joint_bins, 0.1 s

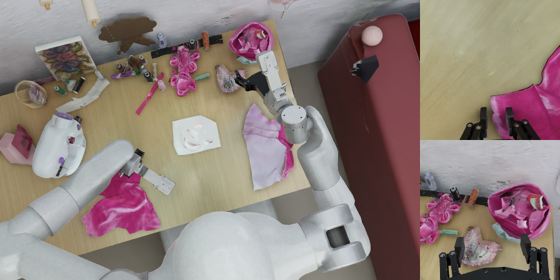R joints -8 20 -1 -127 31 61 -10, 458 -221 188, 80 14 -59, 15 -99 -2, 71. L joints -70 48 107 -104 16 14 -62, 320 183 15, 1 0 -100, -66 75 -1, 24. Camera 149 -8 1484, 12 -3 -99, -30 -95 0

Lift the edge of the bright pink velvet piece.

128 128 128 128 128 128 128 255 125 130 127 124 126 129 124 88
